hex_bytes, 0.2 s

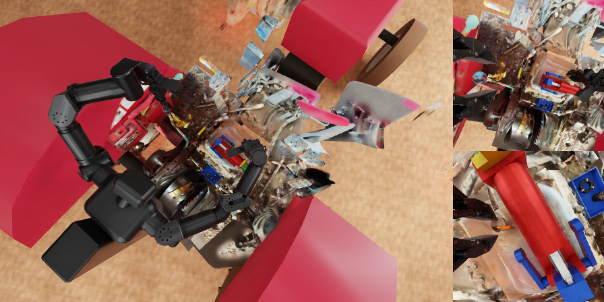R 114 1446 237, -4 99 11, -31 -12 94, 29. L -256 1097 411, 21 97 -13, -42 -3 -91, 52. Camera 1586, 0 99 15, 100 0 0

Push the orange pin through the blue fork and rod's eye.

7FF8008427FD7F481BBA68008008008008008007CE
